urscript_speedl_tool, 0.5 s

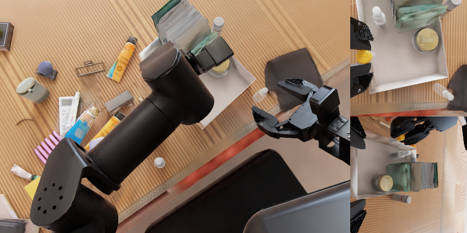R 220 791 212, -57 56 60, 74 1 68, 82. L 43 847 236, 20 97 13, 55 0 -84, 22. Camera 1003, 0 98 19, 100 0 0

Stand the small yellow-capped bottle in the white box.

speedl(in_tool([0.000, 0.000, 0.000, 0.00, 0.00, 0.00]), a=5) # right
rq_move(0) # right
speedl(in_tool([-0.007, 0.024, 0.117, 0.01, -0.01, -0.03]), a=5) # left
rq_move(255) # left
